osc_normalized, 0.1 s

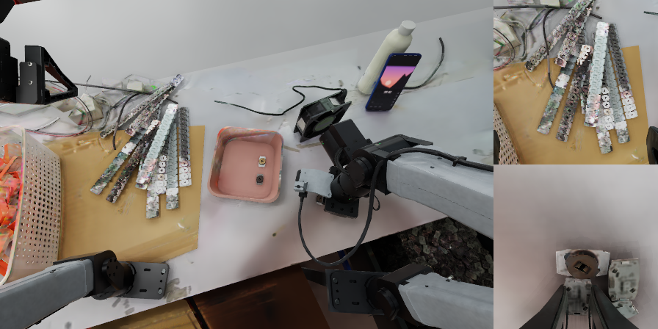R 195 -194 16, 0 -1 -100, 98 -22 0, 16. L 269 320 308, 46 -1 -89, -1 -100 0, 98. Camera 56 -4 554, 39 4 -92, 5 -100 -2

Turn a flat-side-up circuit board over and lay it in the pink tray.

[-0.003, 0.008, 0.055, 0.043, 0.048, -0.034, 0.81, -0.006, -0.037, -0.025, -0.041, -0.041, -0.072, -1.00]
